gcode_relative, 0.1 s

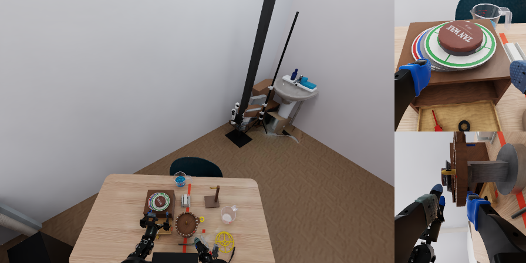R 184 -68 123, 85 52 -7, -6 -4 -100, 35. L 311 154 162, 95 -8 -30, -8 -100 -1, 89. Camera -54 -70 1204, 71 1 -71, 2 -100 1

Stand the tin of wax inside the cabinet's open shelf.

T1 G91 G1 X0.0 Y0.0 Z0.0 A0.0 B0.0 C0.0 S35.6
T2 G91 G1 X3.3 Y0.3 Z0.1 A-0.2 B0.1 C0.4 S89.7
